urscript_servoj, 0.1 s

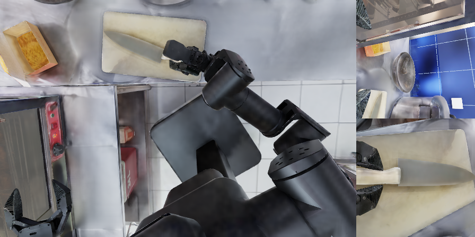R joints 12 -17 14 -126 14 68 33, 368 -156 41, 45 32 -83, 57 -82 -1, 26. L joints 83 13 53 -156 41 0 -23, 274 318 370, 92 -30 -27, -34 -93 -14, 95. Camera 249 -161 868, -10 14 -98, -55 -83 -6
servoj([0.2018, -0.2990, 0.2495, -2.2042, 0.2493, 1.1951, 0.5740]) # right
rq_move(185) # right
servoj([1.4406, 0.2336, 0.9270, -2.7277, 0.7115, -0.0027, -0.4037]) # left
rq_move(0) # left

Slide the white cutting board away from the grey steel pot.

servoj([0.2682, -0.3577, 0.1861, -2.3452, 0.2458, 1.2441, 0.6263]) # right
rq_move(255) # right
servoj([1.4107, 0.3746, 0.7321, -2.6544, 0.3850, -0.0948, -0.3619]) # left
rq_move(13) # left
